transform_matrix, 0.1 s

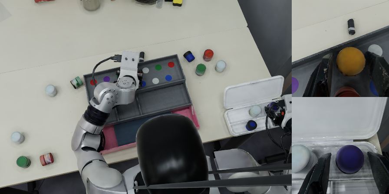R 186 -416 27, 77 1 -64, 1 -100 -1, 47. L 380 24 97, 71 -26 -65, -34 -94 0, 42. Camera -66 72 950, 37 -8 -92, -20 -98 0
right matrix: 0.639 0.008 0.769 0.186 0.001 -1.000 0.010 -0.416 0.769 -0.005 -0.639 0.027; gripper: 0.047
left matrix: 0.612 -0.338 0.715 0.380 -0.222 -0.941 -0.255 0.024 0.759 -0.003 -0.651 0.097; gripper: 0.042

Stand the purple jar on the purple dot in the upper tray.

right matrix: 0.641 0.008 0.768 0.186 -0.004 -1.000 0.014 -0.416 0.768 -0.012 -0.641 0.027; gripper: 0.022
left matrix: 0.599 -0.343 0.723 0.380 -0.219 -0.939 -0.264 0.024 0.770 -0.001 -0.638 0.111
